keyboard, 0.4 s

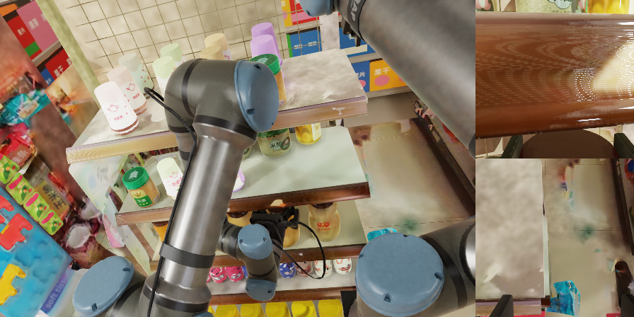R 216 294 648, 5 88 47, 100 -2 -8, 88. L -62 786 725, 24 6 97, 97 0 -24, 76. Camera 1231, -15 62 77, 97 24 0

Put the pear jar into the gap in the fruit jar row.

L> f2 w1 z11
